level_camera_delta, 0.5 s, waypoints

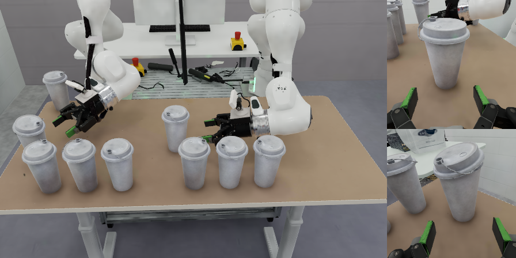R -450 650 900, -67 26 -70, -72 0 69, 81. L 29 653 890, -96 26 13, 14 0 99, 81. Camera 729, 0 58 81, 100 0 0

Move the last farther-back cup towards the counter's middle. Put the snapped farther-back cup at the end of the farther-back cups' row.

R452518450500499500501 L428518511500500500501
